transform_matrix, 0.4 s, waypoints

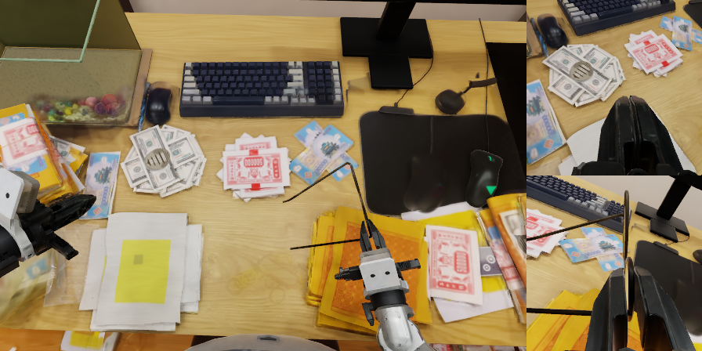R 226 -169 139, 97 12 -21, 19 -92 34, 6. L 232 268 213, 68 -49 -54, -49 -86 17, 0. Camera 80 0 701, 38 1 -92, 4 -100 0
right matrix: 0.148 0.186 0.971 0.226 0.370 -0.921 0.120 -0.169 0.917 0.341 -0.205 0.139; gripper: 0.006
left matrix: 0.547 -0.488 0.680 0.232 -0.153 -0.857 -0.492 0.268 0.823 0.166 -0.543 0.213; gripper: 0.000

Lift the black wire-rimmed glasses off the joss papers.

right matrix: -0.026 0.098 0.995 0.266 0.333 -0.938 0.101 -0.117 0.943 0.333 -0.008 0.142; gripper: 0.000
left matrix: 0.572 -0.494 0.655 0.276 -0.083 -0.829 -0.553 0.215 0.816 0.262 -0.515 0.200
